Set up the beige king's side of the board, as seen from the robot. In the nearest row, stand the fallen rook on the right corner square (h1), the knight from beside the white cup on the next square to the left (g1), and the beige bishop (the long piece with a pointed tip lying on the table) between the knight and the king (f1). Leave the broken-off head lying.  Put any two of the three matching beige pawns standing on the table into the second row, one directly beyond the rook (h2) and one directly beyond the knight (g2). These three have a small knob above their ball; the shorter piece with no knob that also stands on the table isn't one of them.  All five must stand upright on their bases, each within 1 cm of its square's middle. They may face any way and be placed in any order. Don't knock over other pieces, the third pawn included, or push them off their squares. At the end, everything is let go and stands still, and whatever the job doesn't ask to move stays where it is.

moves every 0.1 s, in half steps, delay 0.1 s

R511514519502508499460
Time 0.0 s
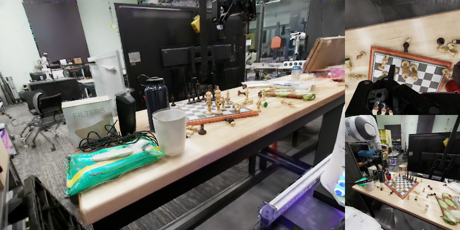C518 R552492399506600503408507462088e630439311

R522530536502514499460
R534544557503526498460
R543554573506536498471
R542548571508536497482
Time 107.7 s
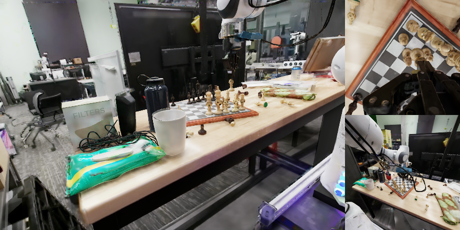C518 R566528448501600499432500427007e612430342

R493504488502504506492
R497502490
R499500496
R503498500
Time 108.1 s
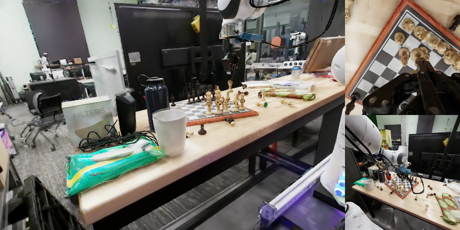C518 R564529446499600500431499428007e613430341

hold
R502500503
hold
hold
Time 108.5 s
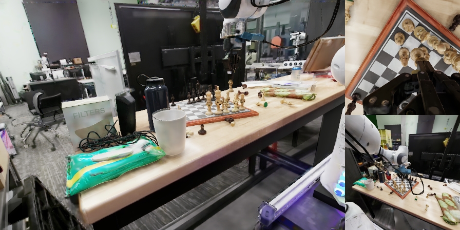C518 R565529446498600500430499428007e613430340

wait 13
R500498503
R500514503
R498530501
R498546501
R498556501
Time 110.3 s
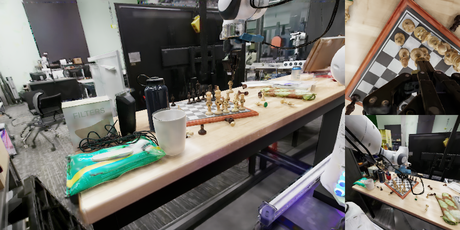C518 R565531446499600499431499428007e613430341

R500562497
R501562494
R501560494
R501554494
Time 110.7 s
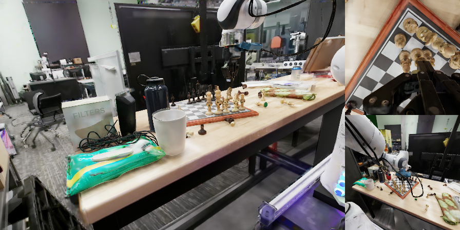C518 R564539447499600499431498428007e611430345

R501542494
R502536493
R502530493
R502528493
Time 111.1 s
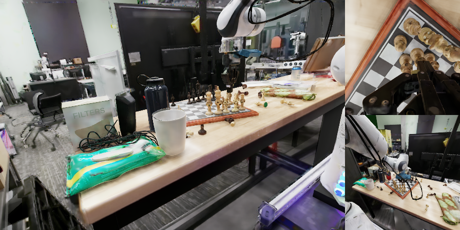C518 R564545447499600498431498428007e610430348

R501524492
R501524492
R501524492
R502522493
